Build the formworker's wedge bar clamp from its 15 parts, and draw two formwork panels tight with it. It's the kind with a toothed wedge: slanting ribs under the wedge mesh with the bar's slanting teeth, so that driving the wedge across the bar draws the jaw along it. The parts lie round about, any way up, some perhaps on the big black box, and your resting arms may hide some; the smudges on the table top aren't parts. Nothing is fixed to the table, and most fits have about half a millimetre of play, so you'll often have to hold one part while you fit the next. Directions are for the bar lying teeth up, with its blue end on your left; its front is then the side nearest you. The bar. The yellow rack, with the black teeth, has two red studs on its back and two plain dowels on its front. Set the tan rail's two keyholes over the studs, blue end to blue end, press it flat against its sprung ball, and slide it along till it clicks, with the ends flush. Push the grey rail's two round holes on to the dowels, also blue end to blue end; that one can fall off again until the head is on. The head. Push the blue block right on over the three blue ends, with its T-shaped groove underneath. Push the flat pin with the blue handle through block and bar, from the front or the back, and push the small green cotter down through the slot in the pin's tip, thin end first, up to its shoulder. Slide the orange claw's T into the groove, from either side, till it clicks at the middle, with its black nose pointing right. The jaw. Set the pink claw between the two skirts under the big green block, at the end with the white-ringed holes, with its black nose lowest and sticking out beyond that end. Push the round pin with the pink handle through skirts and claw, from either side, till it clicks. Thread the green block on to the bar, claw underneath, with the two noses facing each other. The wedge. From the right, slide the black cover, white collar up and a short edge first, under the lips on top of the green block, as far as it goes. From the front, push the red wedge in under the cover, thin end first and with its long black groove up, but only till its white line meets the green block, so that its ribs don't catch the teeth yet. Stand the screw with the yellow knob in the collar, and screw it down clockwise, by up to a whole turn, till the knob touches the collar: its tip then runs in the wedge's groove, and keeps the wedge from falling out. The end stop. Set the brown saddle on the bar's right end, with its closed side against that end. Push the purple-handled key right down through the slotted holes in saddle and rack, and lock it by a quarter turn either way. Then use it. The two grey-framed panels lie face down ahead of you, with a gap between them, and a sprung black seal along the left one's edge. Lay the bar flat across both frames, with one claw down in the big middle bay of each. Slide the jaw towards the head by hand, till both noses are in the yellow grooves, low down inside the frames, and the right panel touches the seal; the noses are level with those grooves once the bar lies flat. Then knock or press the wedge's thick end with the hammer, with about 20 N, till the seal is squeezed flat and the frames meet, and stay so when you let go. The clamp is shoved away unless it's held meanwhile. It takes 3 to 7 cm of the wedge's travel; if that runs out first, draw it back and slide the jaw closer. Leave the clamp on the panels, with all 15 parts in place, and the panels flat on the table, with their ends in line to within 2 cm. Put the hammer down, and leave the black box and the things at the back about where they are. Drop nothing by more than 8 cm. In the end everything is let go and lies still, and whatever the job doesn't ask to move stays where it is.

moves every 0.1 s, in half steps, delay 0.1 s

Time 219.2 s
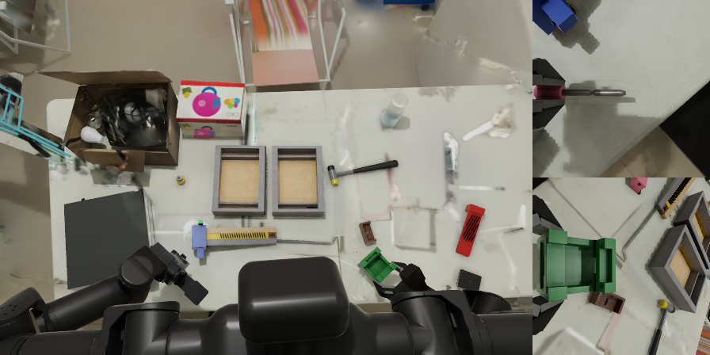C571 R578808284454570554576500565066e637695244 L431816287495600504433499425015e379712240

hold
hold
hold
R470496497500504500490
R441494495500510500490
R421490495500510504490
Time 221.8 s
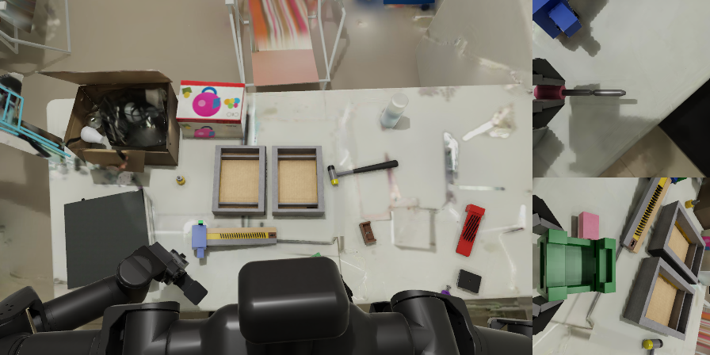C571 R532807280468571563589500546066e625726232 L431815287495600504433500425015e378711240

R488508500
R492504502
R496502503
R498500504
R498500504
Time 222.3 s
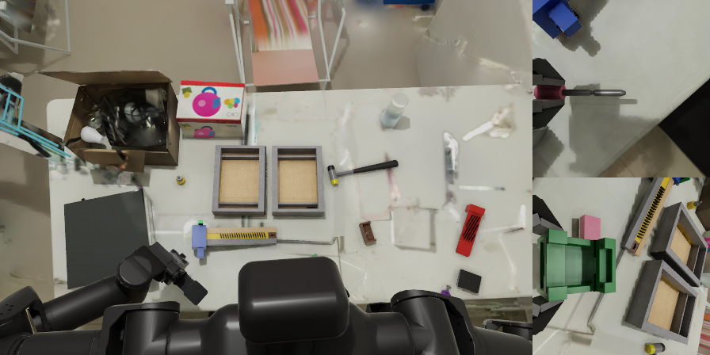C571 R531808279468571563589500546066e623729231 L431815287495600504433500425015e378711240

R498500504
R498500504
R498498504
R498498504
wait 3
R479498500497502505490
R458498498494502511490
R450500496495500513490
R455502496496500511490
R456502497494500511490
R459500496494500511490
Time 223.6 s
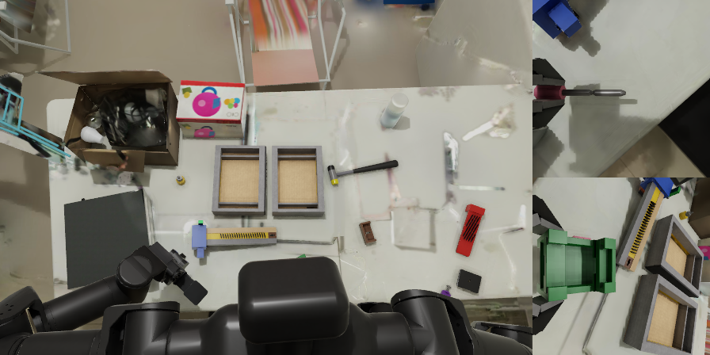C571 R520808279461570560589510545066e619734230 L431815287495600504433500425015e378711240

R472500496497500505490
R488506498
R498510499
R500512500
R500512500
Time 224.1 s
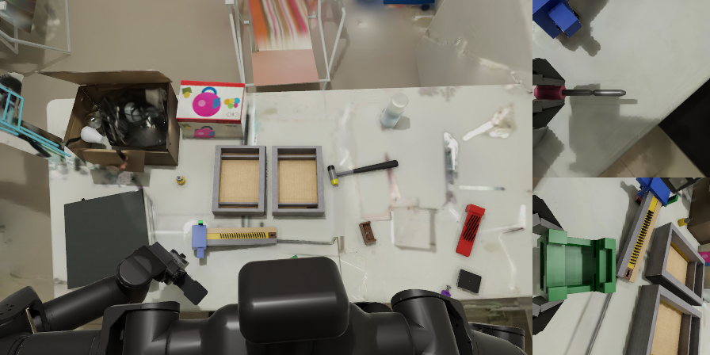C571 R516809278459570559588514545066e616737230 L431815287495600504433500425015e378711240

R495508497
R491504495
R491502495503500495490
R493504496508500486490
R491506495509500484490
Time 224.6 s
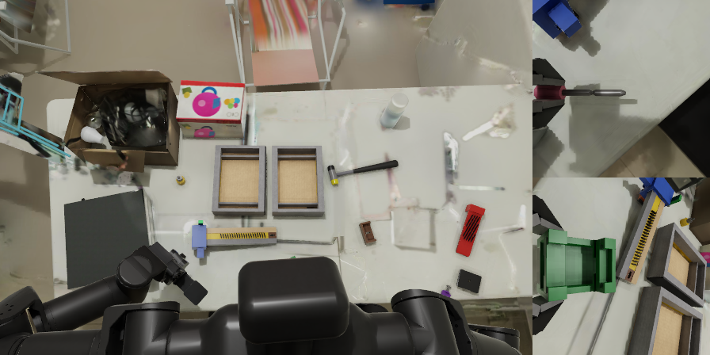C571 R515811278461570560589510545066e614739229 L431815287495600504433500425015e378711240

R489506494507500483490
R496508495503500490490
R496508498e492504489
R502508501e497500489
R501504498
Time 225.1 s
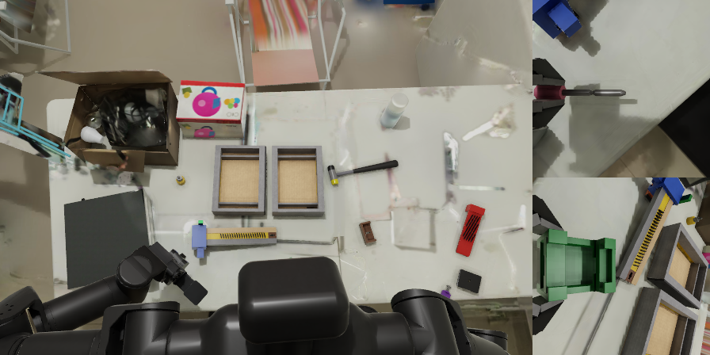C571 R513812277467570563589500546066e610742228 L431815287495600504433500425015e378711240

hold
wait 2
R501506498
R501510498
R500510500
R500510500
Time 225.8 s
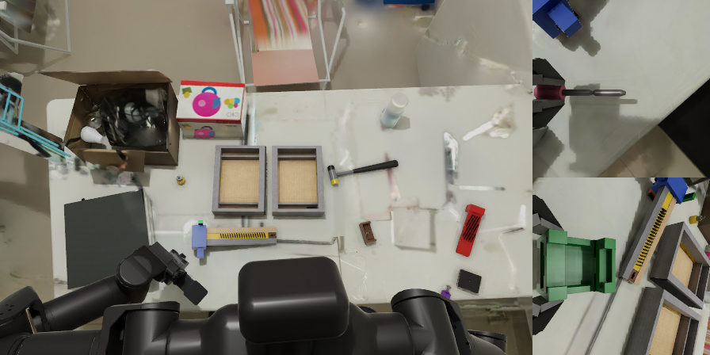C571 R513814277468570563589500546066e609742227 L431815287495600504433500425015e378711240

R500506500
hold
hold
hold
L514500496493486496490
L527500492483472493490
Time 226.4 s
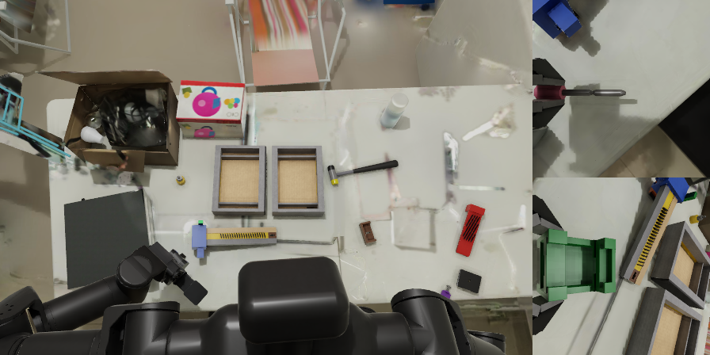C571 R513815277468570563589500545066e609742227 L431815287495600504433500425015e378711240

L536498497482468490490
L535498499482468490490
L537500495481470492490
L541500495481470494490
L549498495480468496490
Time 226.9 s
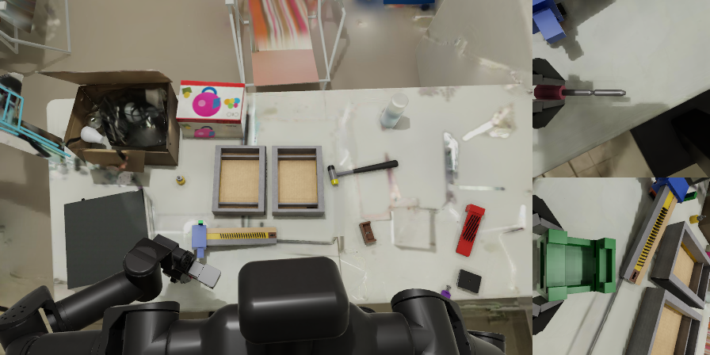C571 R513815277468570563589500545066e609742227 L440815284504599484458487410015e383720240

L554498493480468496490
L559498491480470496490
L559500491479470497490
L561500488477470497490
L561500488476472498490
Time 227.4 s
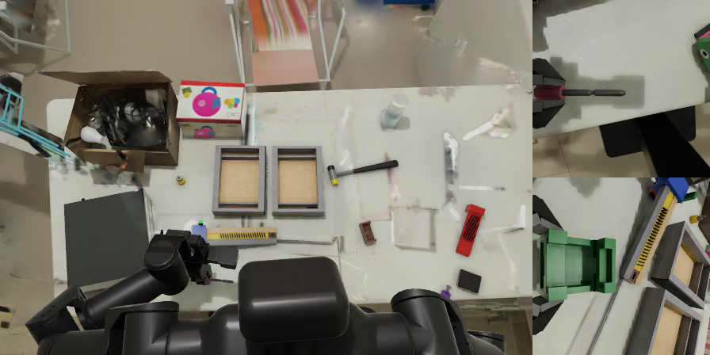C571 R513815277468570563589500545066e609742227 L454814280514593467485469406015e392735242

L559500489475472500490
L558500490477472501490
L553504490476474503490
L550506491475474505490e541524543
L542508493474474506490e536518547
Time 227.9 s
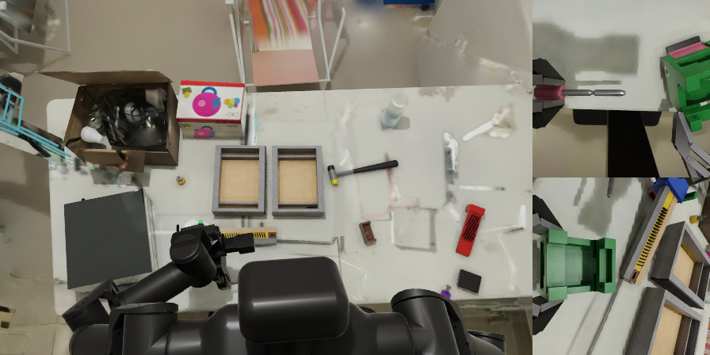C571 R513815277468570563589500545066e609742227 L467814276523585452507449414015e404745246

L536508497474476506490
L535510494472476505490
L532512495474478506490
L521508500486486504490e517502527
L514510499495494502490e507498520
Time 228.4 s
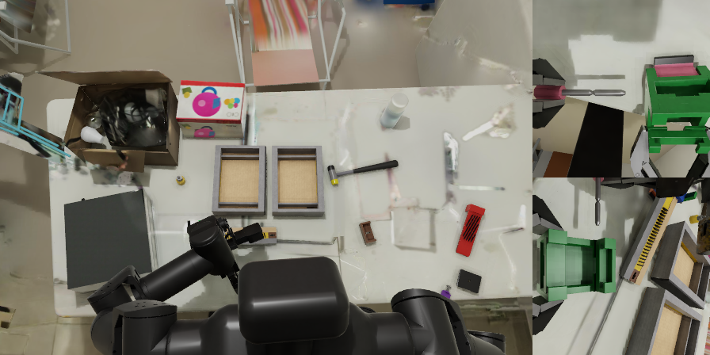C571 R513815277468570563589500545066e609742227 L477817274532572438529430434015e414751255

L510512503
L514514499
L513512498
L511510497498500499490
L509510496
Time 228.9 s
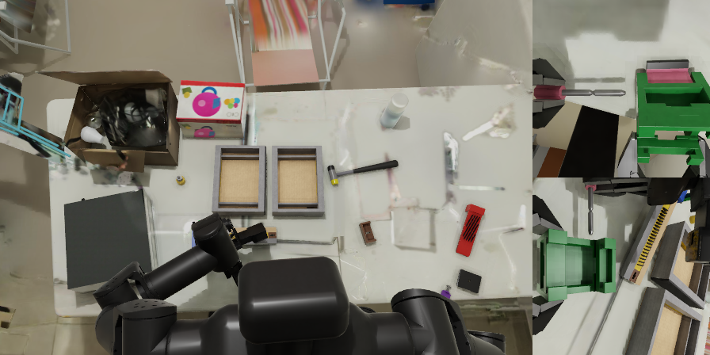C571 R513815277468570563589500545066e609742227 L480820274532571438530430436015e416751257

L511510497497498501490
L511510497e506500510
L508506498e501498510
hold
hold
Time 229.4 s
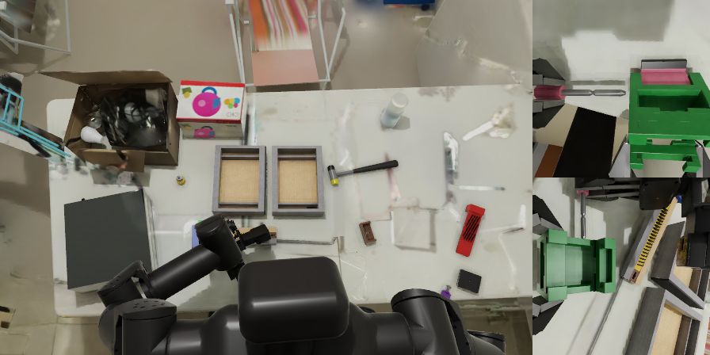C571 R513815277468570563589500545066e609742227 L482822273533570437531429437015e418752258

hold
L501502503
L503502504
L505500503
L505500503
L504500502
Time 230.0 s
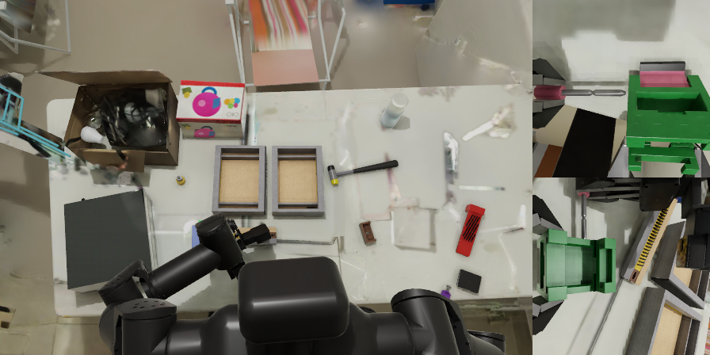C571 R513815277468570563589500545066e609742227 L482822273532570437531429437015e418752259

hold
L504500502
L504500502
L506500501
L510500503
L511500506
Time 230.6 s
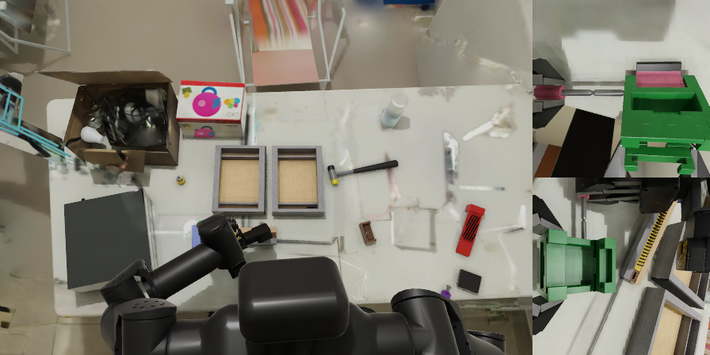C571 R513815277468570563589500545066e609742227 L483822274532570437531429437015e419752259

L509500505
L505500503
hold
hold
hold
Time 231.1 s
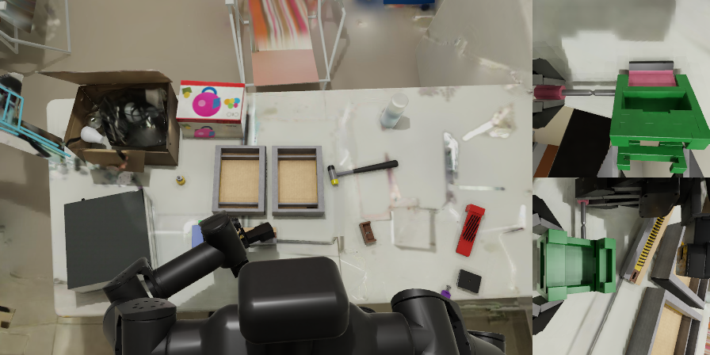C571 R513815277468570563589500545066e609742227 L485822274533570437531429437015e420752260

L505500503500502500504
L509500505
L511500506
L509500505
L509500505
L509500505
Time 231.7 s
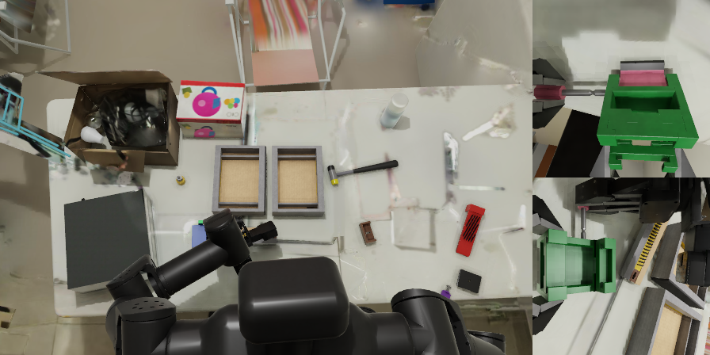C571 R513815277468570563589500545066e609742227 L487822275532570436531429437015e422753262

L507500504
hold
hold
hold
L511500506
L523500512
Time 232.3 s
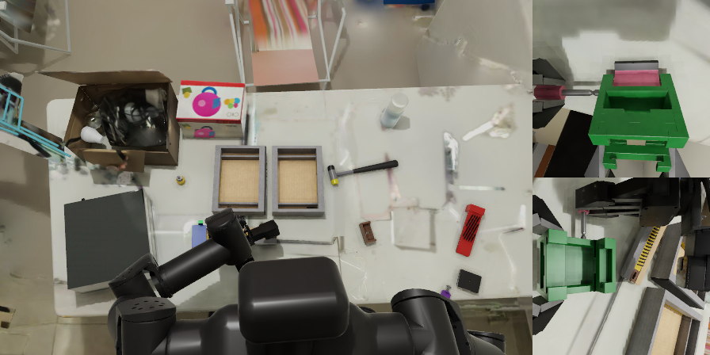C571 R513815277468570563589500545066e609742227 L488822276532570436531429437015e424753263

L528500515
L528500515
L518500510
L514500508
L514500508
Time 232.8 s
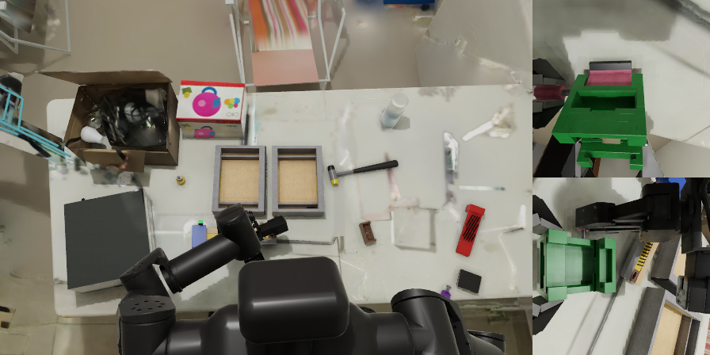C571 R513815277468570563589500545066e609742227 L494822279532570436531429437015e429753266

L512500507
L509500505
L509500505
L511500506
L511500506
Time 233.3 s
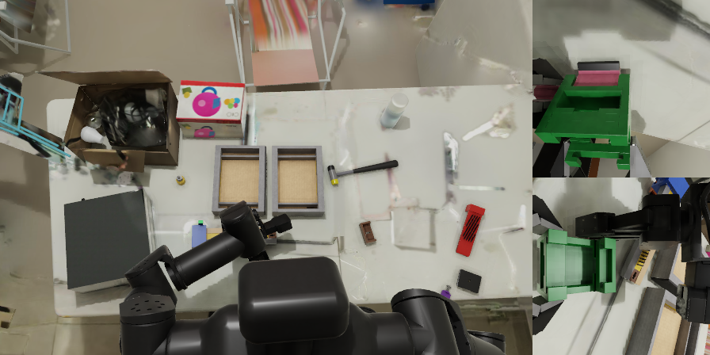C571 R513815277468570563589500545066e609742227 L497822280532570436531429437015e431754267

L511500506
L511500506
L507500504
L505500503
L505500503
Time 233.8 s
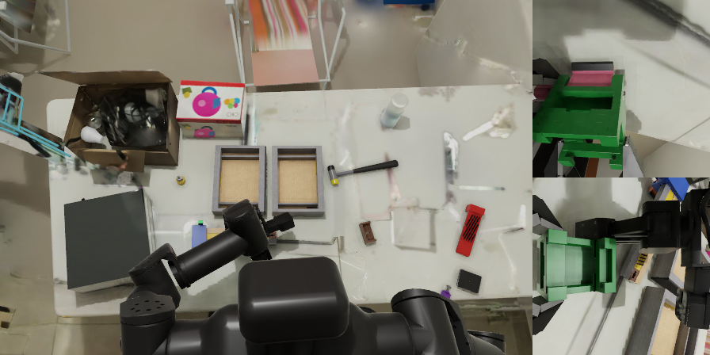C571 R514815277468570564589500545066e609743227 L499822281532570436531428437015e433754269

L505500503
L505500503
L505500503
L504500502
L504500502
L504500502
L504500502
L504500502
L504500502
L504500502
L504500502501500498515
L504500502501500498515
L504498500501500498511
L504498500
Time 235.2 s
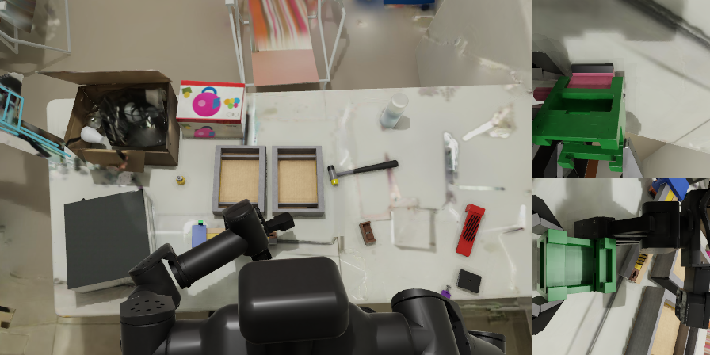C571 R514815277468570564589500545066e609743227 L498822282532570436531429437026e434754269

L504498500
L504498500
L504498500
L471472491
L436446483
L434446505512504500500
L456452526523510499500
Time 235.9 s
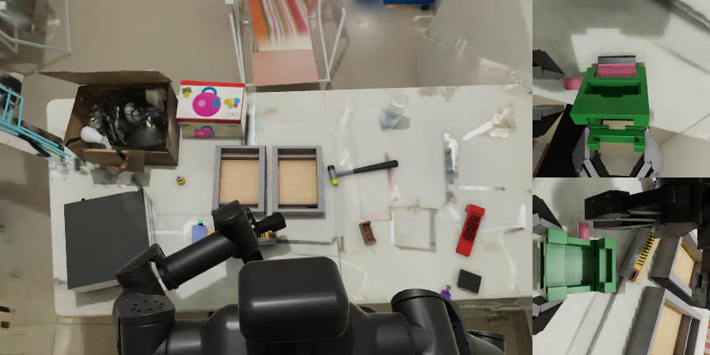C571 R514815277468570564589500545066e609743227 L491816280532571437530430436029e425751267

L470464543530512498500
L472476546530512498500
L472488551532514499537e463476509
L470496554534514500537e465476506
L468498551531514501526
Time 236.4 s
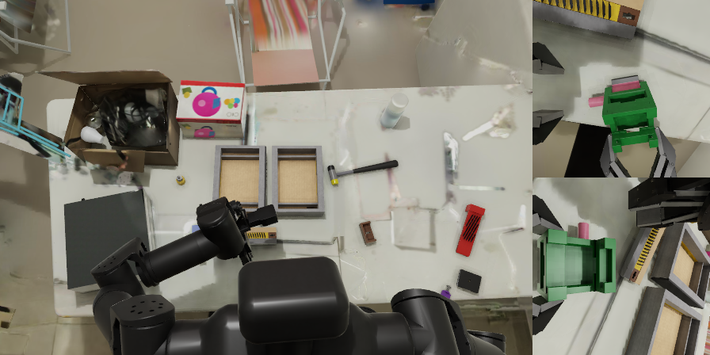C571 R513815277468570563589500545066e609743227 L484809291528584453522447418040e415746269

L464500549532514504509
L461502547532512508500
L460502544529512509500
L476500523517508507500
L476502519514506508500
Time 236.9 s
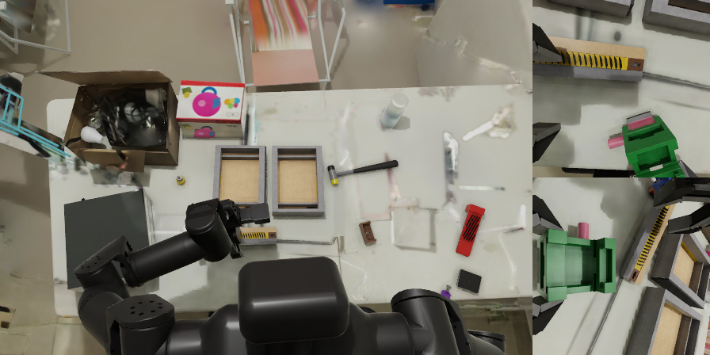C571 R513815277468570563589500545066e609743227 L476809304520595477512474404066e408741268

L471506523519508508500
L469506524519506508500
L481502510511504506500
L485504506507504504500
L484506509509504505500e496504486
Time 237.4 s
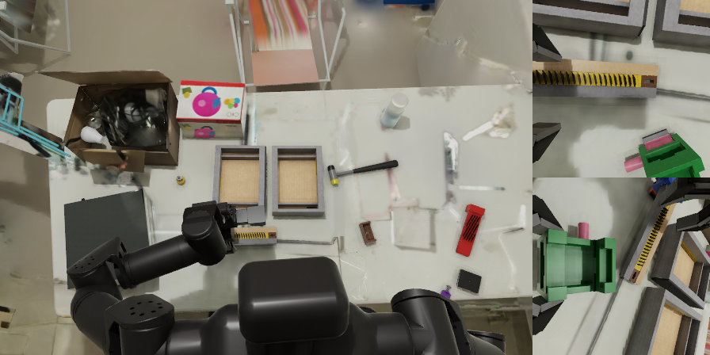C571 R513815277468570563589500545066e609743227 L470810309514598489509488401066e404739267

L481506510508502507500e499506486
L485508503506500506500
L487506507507502504500
L486506504507502504500
L486506504506502506500
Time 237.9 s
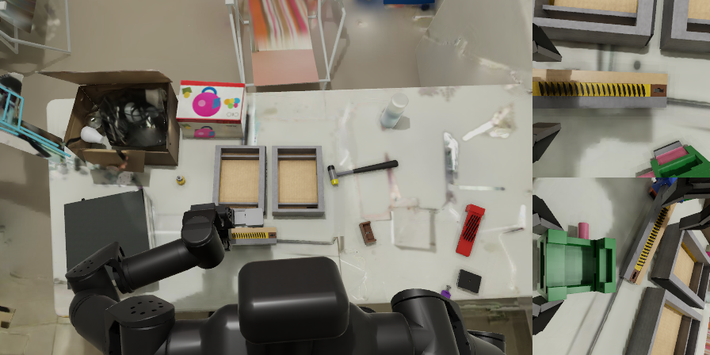C571 R513815277468570563589500545066e609743227 L467811312509600497506497400066e404740265

L487506502
L490504501
L493502501
L496500500
L496500500
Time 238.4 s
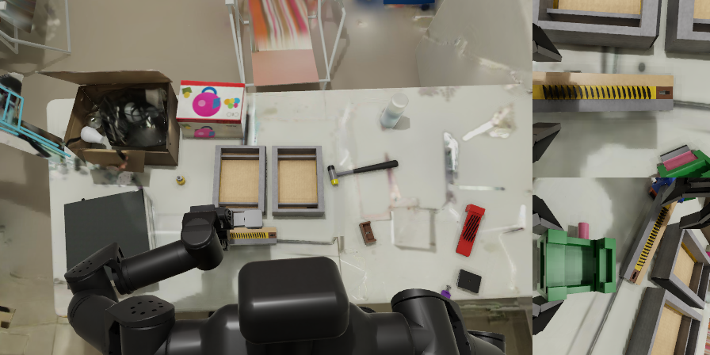C571 R513815277468570563589500545066e609743227 L466811313508600499505499400066e403739265

L496500500
L496500500
L496500500
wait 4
L500522500
L503542499
L504546497
L504540497
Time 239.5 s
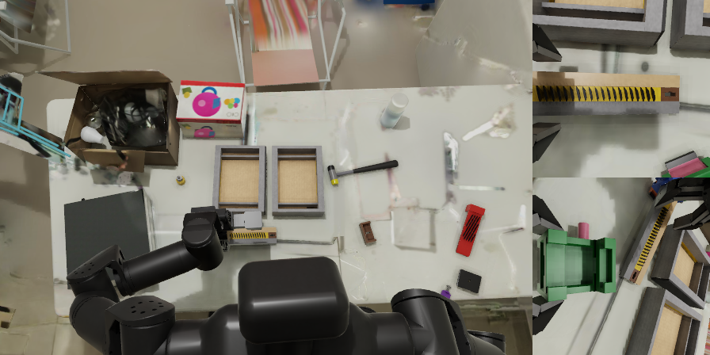C571 R513815277468570563589500545066e609743227 L465816313507600500505499400066e404741264

L503522499500500500460
L501508498500500500460
L502502501501502498460
L502502501500502500460
L500502500500500500460
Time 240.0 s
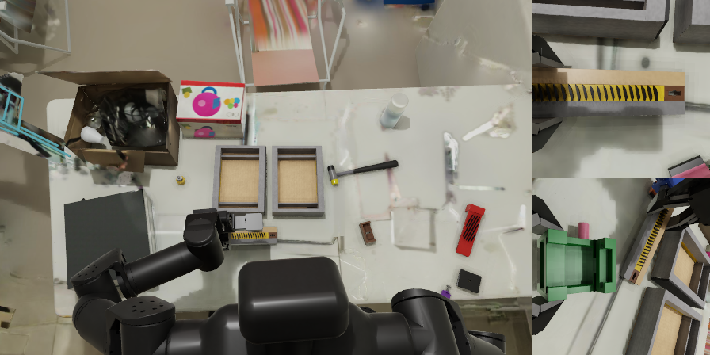C571 R513815277468570563589500545066e609743227 L466820313507600499505499400050e405742263

L500502500500500500460
L500462500
L500422500
L506438510
L506478510
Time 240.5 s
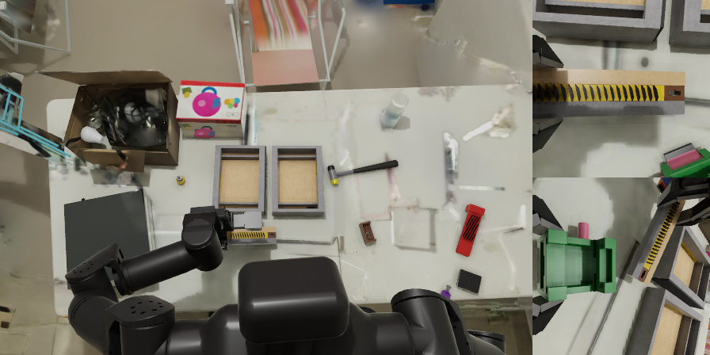C571 R513815277468570563589500545066e609742227 L465812312507600498505498400050e403740264

hold
hold
L501498503
L501498503
L501498503
L501498503
L501498503
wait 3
R520486518 L508486514507504495490
R540474535 L517472527515510490490
R552464555 L521466532518512487490
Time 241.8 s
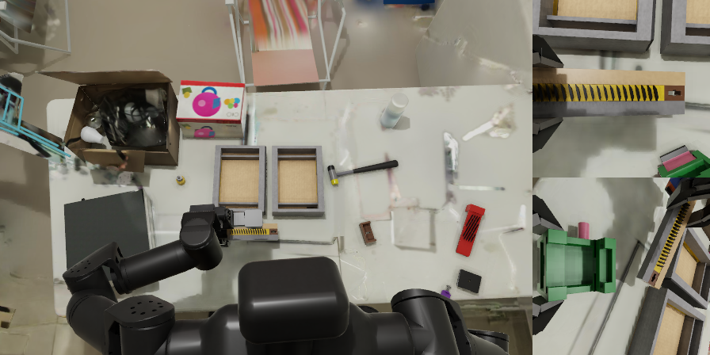C571 R514815277467571562589501546066e610742227 L466810314509600501503501400050e403739265

R542458561507490499490 L524460536519514485490
R533458561507478495490 L528454540523516483490
R518470546506486497490 L517470527515508490490
R511470547509484496490 L516470525513510489490
R512468545507472495490 L526460537520516484490
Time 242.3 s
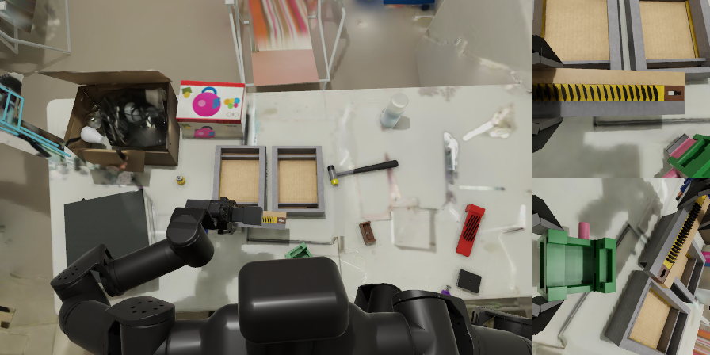C571 R524808287463572558583498556066e621732236 L473800323523596517492519402050e399736262

R510472544509482496490 L515468531515508490490
R510472544509482496490 L502490508
R510468544507470495490
R518460562513466493490
R517460564515468494490
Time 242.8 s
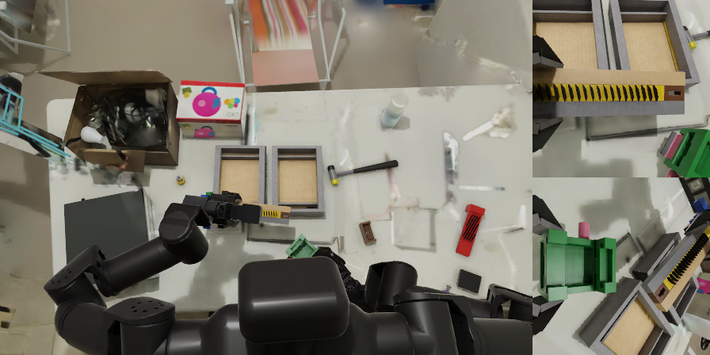C571 R527803295453573549566492575066e626725244 L475795328529593523488527405050e397735261

R518462560514468496490
R516462559514466496490
R516460559515466497490
R516460559515468497490
R519464558515468497490
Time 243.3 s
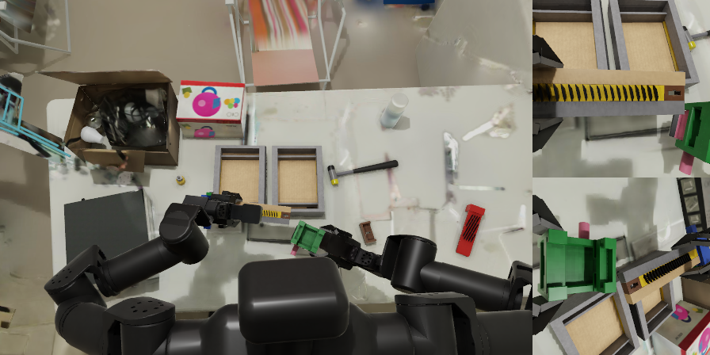C571 R531796306441571538539484591066e631715251 L476795327529593523488527404050e397735261

R516462559516468500490
R512474541512482500490
R507478538512484500490
R500480534511478501490
R501482535511486501490
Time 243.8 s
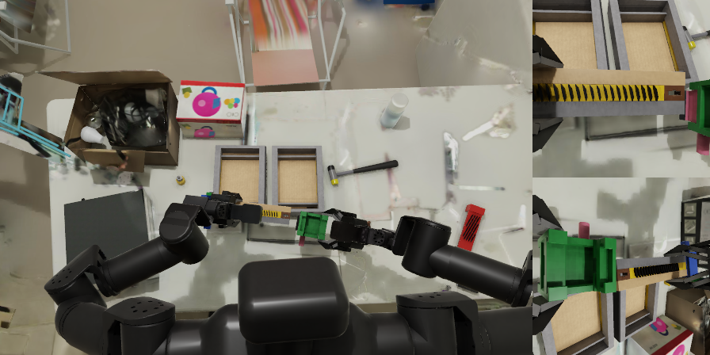C571 R534791314435570530519477595066e632711254 L476795327529593523488527404050e397735261

R491492525506494501490
R482498516
R482500513
R485500510e492522498
R485500510504498502490e492520498
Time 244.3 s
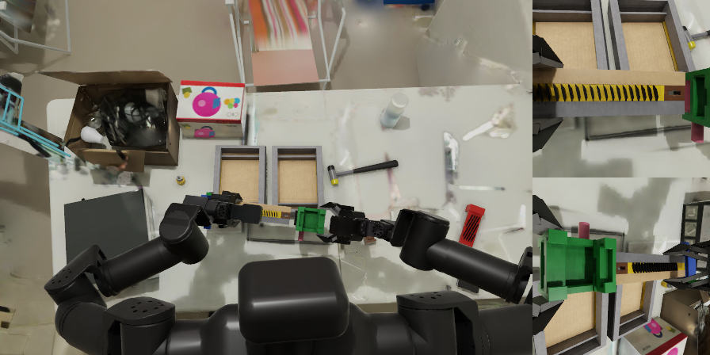C571 R533791318433569528512474596066e631714256 L476795327529593523488527404050e397735261

R484500509
R486500508
R486498508504498502490
R491494509
R494492506
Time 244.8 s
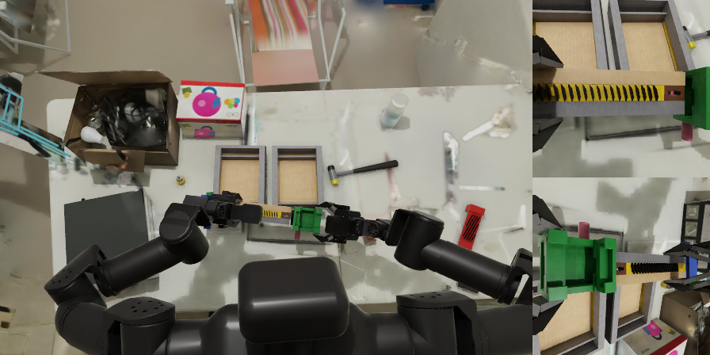C571 R531793319433569528512473596066e629717256 L476795327529593523488527404050e397735261

R496490507
R496490507
R496492507
R496490507
R496490507
R494490506
R494490506
R494490506
R494490506
R494490506
R497492505
R498494504
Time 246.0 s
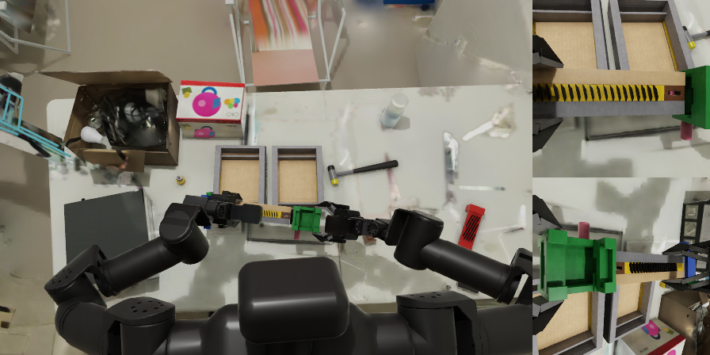C571 R530793319432568528512473595066e629717256 L476795327529593523488527404050e397735261

R499498502
R499498502
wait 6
R498498504
R495498504501500498490
R495500504
R496500500
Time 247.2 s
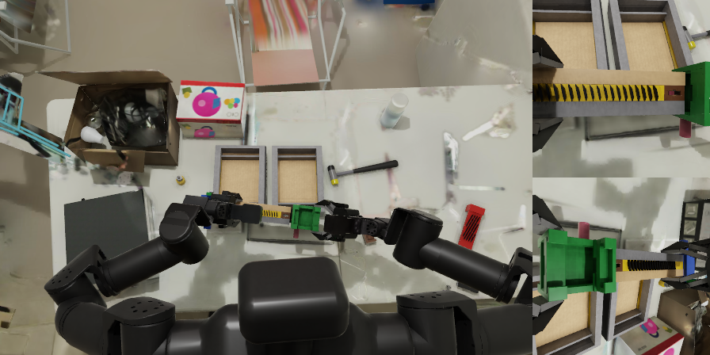C571 R530792320433568529512472595066e629718256 L476795327529593523488527404050e397735261

R496502498
hold
R498502499
R498502499
R494502499
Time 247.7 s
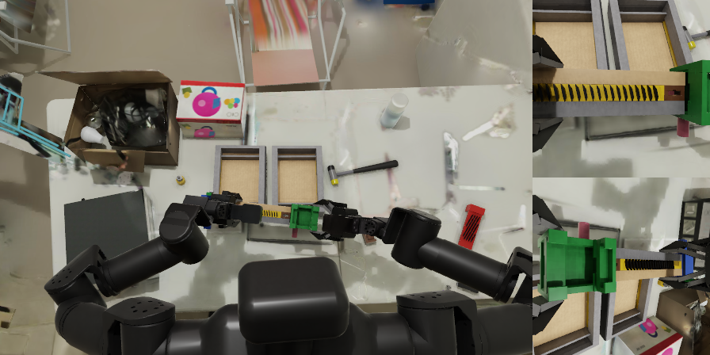C571 R529792320433568529512471595066e628718257 L476795327529593523488527404050e397735261

R492502498
R490502497
R488502498
R490500497
hold
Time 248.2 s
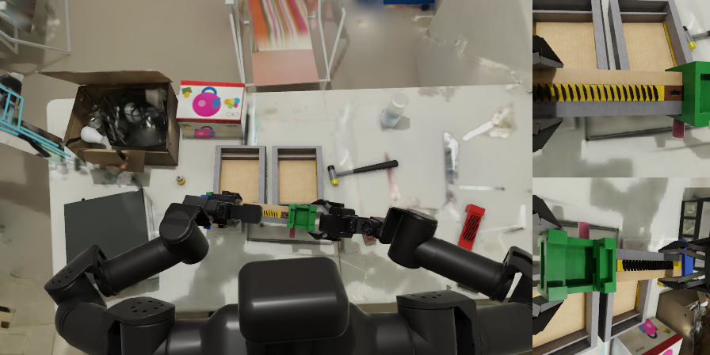C571 R527792321433568529512472595066e627720257 L476795327529593523488527404050e397735261

hold
hold
R491500500498500499504
R483502502
R478500502
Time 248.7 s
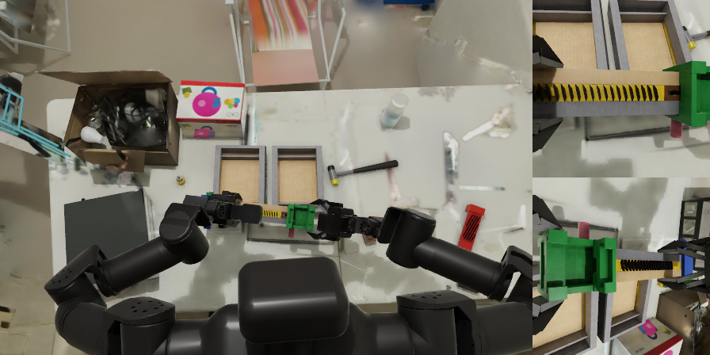C571 R526792321433569528512472595066e626721258 L476795327529593523488527404050e397735261

R478500502
R474500502
R469502503
R461502504
R459500505
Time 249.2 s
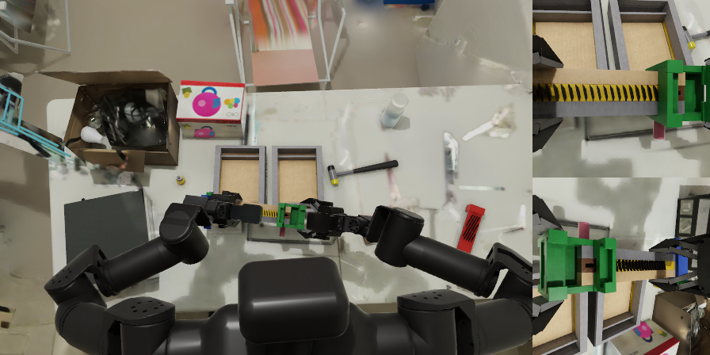C571 R520792321433569528512472595066e623725260 L476795327529593523488527404050e397735261

R457500504
R457500504
R461502504
R467502502
R474502502
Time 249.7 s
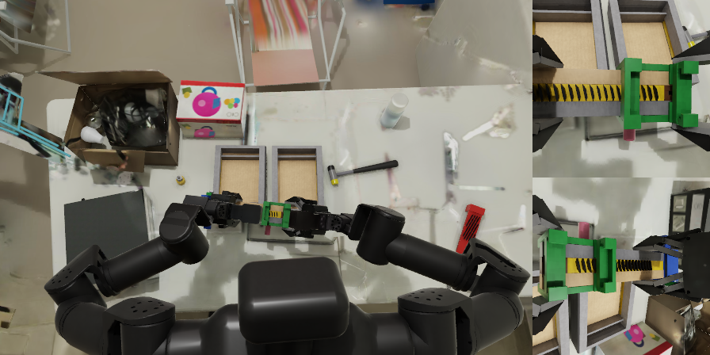C571 R508792323433569528512472595066e616733264 L476795327529593523488527404050e397735261

R486500501
R488500500
R486502501
R486502501
R486502501
